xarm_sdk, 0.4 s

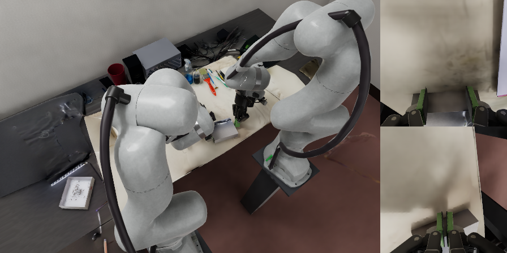R 241 -248 25, -32 34 -88, -88 25 41, 6. L 282 -98 17, -10 -33 -94, 96 -28 0, 55. Camera -152 310 1056, 43 -30 -85, -57 -82 0
right.set_servo_cartesian([241.1, -247.8, 24.7, 155.0, 12.8, -111.8])
right.set_gripper_position(61)
left.set_servo_cartesian([282.0, -98.4, 16.9, 179.9, 20.2, 73.5])
left.set_gripper_position(537)

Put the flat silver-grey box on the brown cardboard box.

right.set_servo_cartesian([241.2, -247.8, 24.7, 155.0, 12.7, -111.7])
right.set_gripper_position(59)
left.set_servo_cartesian([279.4, -95.2, 18.0, 180.1, 20.0, 73.4])
left.set_gripper_position(536)
